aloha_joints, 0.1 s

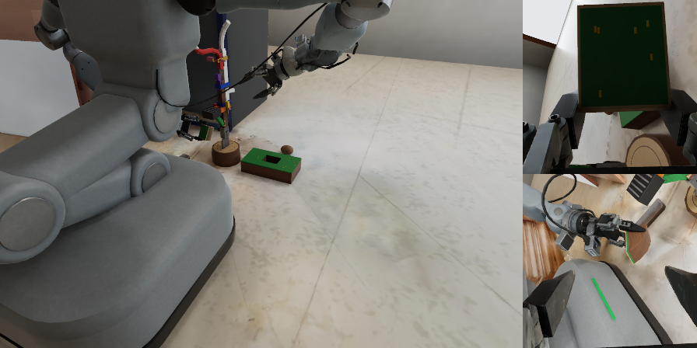R joints -44 0 -17 112 81 -40 -53, 261 -184 407, -11 83 -55, 51 -42 -75, 78. L joints 25 -35 82 -104 30 1 -29, 250 -17 217, 37 -87 -32, -51 10 -86, 53. Camera -670 -640 755, 76 33 -56, 40 -92 0
[0.443, -0.603, 1.430, -1.812, 0.522, 0.020, -0.514, 0.52, -0.764, 0.000, -0.300, 1.947, 1.408, -0.705, -0.922, 0.76]

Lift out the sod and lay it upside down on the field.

[0.466, -0.651, 1.434, -1.747, 0.571, 0.012, -0.581, 0.11, -0.806, -0.013, -0.340, 1.903, 1.438, -0.667, -0.944, 0.77]
